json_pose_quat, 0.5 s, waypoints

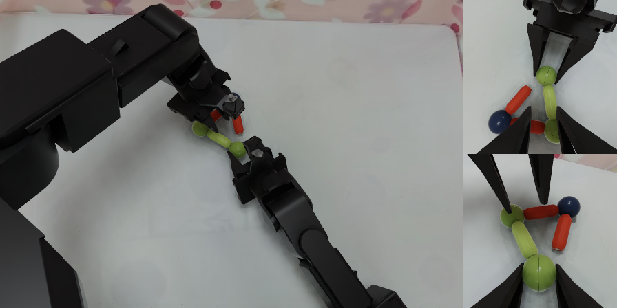R 387 13 19, 76 36 -54, 44 -90 0, 33. L 435 51 70, -39 -41 -82, -72 70 -1, 29. Camera 201 100 790, 23 -9 -97, -8 -99 7
{"right": {"position": [0.387, 0.013, 0.019], "rotation": [0.106, -0.856, -0.197, -0.465], "gripper": 0.033}, "left": {"position": [0.435, 0.051, 0.070], "rotation": [0.271, 0.370, -0.880, 0.121], "gripper": 0.029}}

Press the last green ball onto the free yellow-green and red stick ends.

{"right": {"position": [0.388, 0.012, 0.019], "rotation": [0.105, -0.857, -0.196, -0.466], "gripper": 0.023}, "left": {"position": [0.463, 0.016, 0.082], "rotation": [0.253, 0.198, -0.945, 0.059], "gripper": 0.030}}
